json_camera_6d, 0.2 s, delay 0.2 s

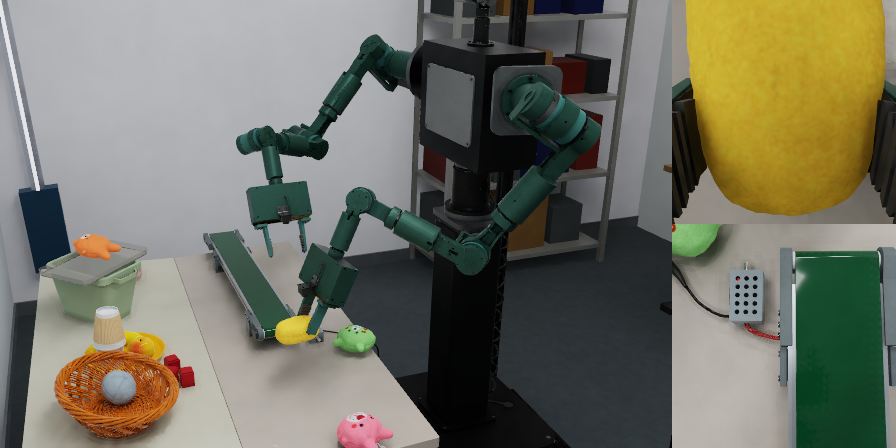R -122 63 1884, 18 97 -14, -94 13 -32, 80. L -64 221 1680, -38 92 14, -46 -31 83, 50. Camera 927, 0 -94 -34
{"right": {"position": [-0.122, 0.063, 1.884], "rotation": [0.292, -0.185, -0.938, -0.939, 0.130, -0.318], "gripper": 0.080}, "left": {"position": [-0.064, 0.221, 1.680], "rotation": [-0.806, -0.251, -0.537, -0.458, -0.312, 0.833], "gripper": 0.050}}

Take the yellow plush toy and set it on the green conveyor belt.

{"right": {"position": [-0.122, 0.063, 1.884], "rotation": [0.292, -0.184, -0.939, -0.939, 0.131, -0.318], "gripper": 0.080}, "left": {"position": [-0.072, 0.190, 1.732], "rotation": [-0.898, -0.440, -0.014, 0.155, -0.345, 0.926], "gripper": 0.045}}
